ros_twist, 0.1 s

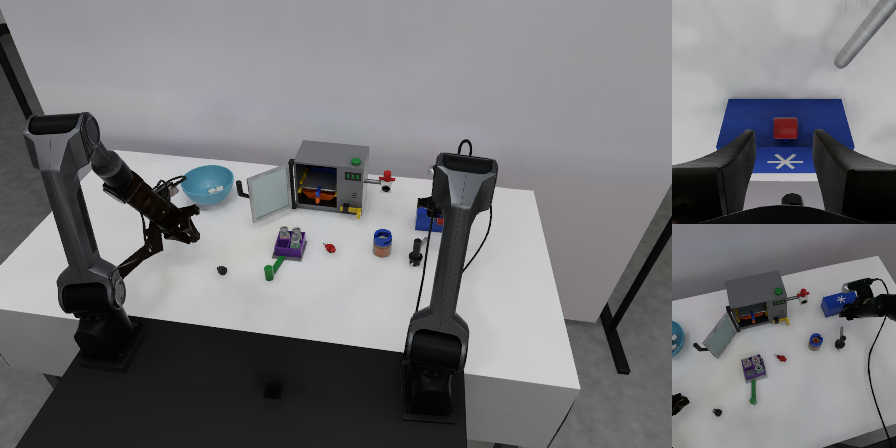R 497 -328 89, 47 2 -88, -3 100 0, 41. L 334 290 70, 29 -38 -88, -26 85 -45, 21. Camera -498 -229 888, 75 13 -65, 18 -98 0

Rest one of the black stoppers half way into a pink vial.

right_twist: {linear: {x: 0.000, y: 0.000, z: 0.000}, angular: {x: 0.00, y: 0.00, z: 0.00}}
right_gripper: {position: 0.042}
left_twist: {linear: {x: -0.006, y: -0.090, z: 0.022}, angular: {x: -0.45, y: 0.31, z: 0.41}}
left_gripper: {position: 0.016}
